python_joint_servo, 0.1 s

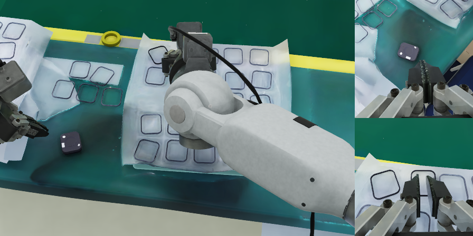R joints 9 80 -47 49 91 -15 49, 859 -84 24, 84 -15 -53, -17 -99 1, 12. L joints -44 -51 90 -61 -69 25 54, 671 182 84, 24 -49 -84, -90 -44 1, 0. Camera 105 85 797, 61 -12 -78, -20 -98 0
right.servo_j([0.154, 1.395, -0.819, 0.852, 1.594, -0.254, 0.848])
right.gripper.move(0.012)
left.servo_j([-0.774, -0.890, 1.577, -1.058, -1.204, 0.445, 0.939])
left.gripper.move(0.000)

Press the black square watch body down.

right.servo_j([0.153, 1.391, -0.815, 0.853, 1.597, -0.254, 0.848])
